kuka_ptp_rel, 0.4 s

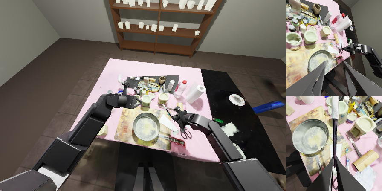R joints 13 24 7 -93 -15 41 40, 382 -189 172, 35 48 -80, 76 -65 -6, 6. L joints 2 -23 -26 113 60 12 -65, 429 55 330, 23 -73 -64, -37 -67 64, 44. Torso joints 0. Base. Camera 219 24 776, 50 0 -87, 0 -100 0

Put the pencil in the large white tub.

R: PTP_REL {A1 -1.15, A2 -2.91, A3 3.40, A4 -0.50, A5 4.10, A6 0.40, A7 -4.68}
R: GRIP(0.0)
L: PTP_REL {A1 0.09, A2 0.42, A3 -0.43, A4 -0.73, A5 -0.32, A6 -0.65, A7 0.36}
L: GRIP(44.1)
